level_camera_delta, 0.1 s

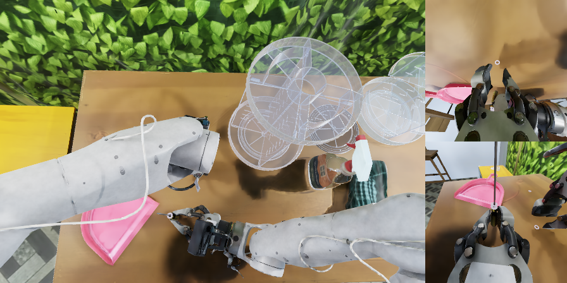R -50 660 -2, -94 16 29, 29 -6 96, 14. L -12 677 119, 0 100 0, 97 0 -24, 21. Camera 720, 7 96 29, 100 -7 0

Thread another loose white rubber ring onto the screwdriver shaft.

R500500500500500500486 L500517501500500500499
